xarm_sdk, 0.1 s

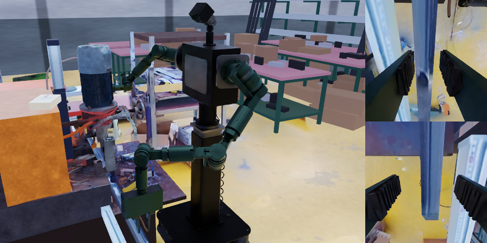R 527 -592 83, 0 13 -99, 100 -1 0, 70. L 543 470 89, 1 -3 -100, -100 -1 -1, 32. Base. Camera 865 1462 904, -42 -84 -34, -90 45 0
right.set_servo_cartesian([526.7, -591.7, 82.7, 180.0, -7.4, 89.2])
right.set_gripper_position(744)
left.set_servo_cartesian([542.8, 470.2, 88.5, -179.5, -1.9, -89.2])
left.set_gripper_position(336)
base.move(0.0, 0.0, 0.0)

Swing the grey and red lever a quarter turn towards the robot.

right.set_servo_cartesian([498.1, -565.8, 95.0, 179.8, -9.9, 87.5])
right.set_gripper_position(739)
left.set_servo_cartesian([527.4, 443.7, 101.9, -177.7, -7.0, -81.6])
left.set_gripper_position(0)
base.move(0.1, 0.0, 0.0)
